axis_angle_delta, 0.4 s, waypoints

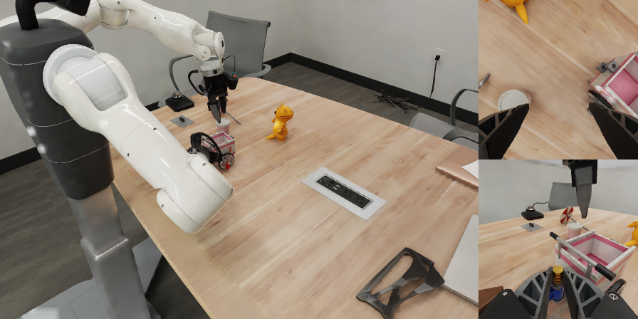R 342 -62 82, 65 69 -32, 73 -68 1, 12. L 501 25 126, 5 -16 -99, -82 -57 5, 75. Camera -241 -856 752, 56 59 -58, 72 -69 0

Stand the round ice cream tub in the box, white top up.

right position: 0.0 0.0 0.0; rotation: 0.31 -0.81 0.49 0.1; gripper: 0.0
left position: 6.0 6.7 -3.2; rotation: -0.14 -0.16 -0.98 28.7; gripper: 7.4
